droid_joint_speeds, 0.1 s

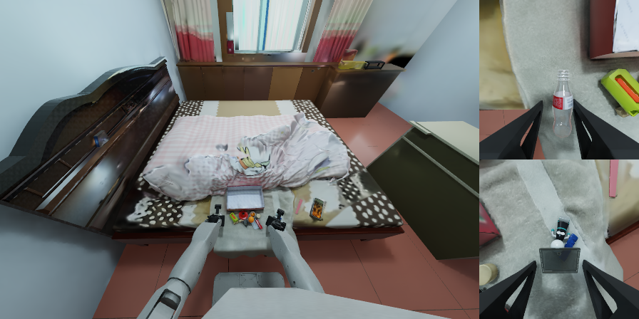R joints 6 -1 11 65 -34 -18 -34, 454 -193 23, 46 -24 -86, -47 -88 0, 75. L joints 0 15 -21 -65 30 39 -14, 469 214 23, 33 0 -94, -3 -100 -1, 49. Torso joints -249. Base. Camera 160 58 1040, 66 0 -75, 0 -100 -1

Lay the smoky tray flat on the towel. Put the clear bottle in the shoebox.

[-0.04, -0.03, 0.00, -0.09, 0.00, 0.09, 0.00, 0.22, 0.09, 0.02, -0.26, 0.10, 0.18, -0.06, -0.01, 0.51, 0.000, 0.000, 0.000, 0.00]
